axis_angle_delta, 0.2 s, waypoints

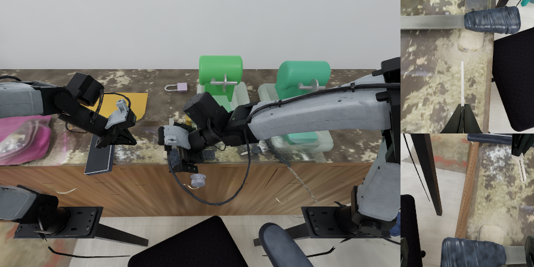R 168 90 82, -4 75 -66, 98 17 14, 97. L 216 221 79, -1 -64 -77, -98 -13 12, 1. Camera -80 6 535, 58 0 -81, 0 -100 0

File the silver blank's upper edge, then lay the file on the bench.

right position: 0.4 -0.5 -0.6; rotation: -0.11 0.99 -0.11 4.1; gripper: 9.8
left position: 0.1 0.7 -0.7; rotation: 0.43 -0.88 -0.22 4.4; gripper: 0.0
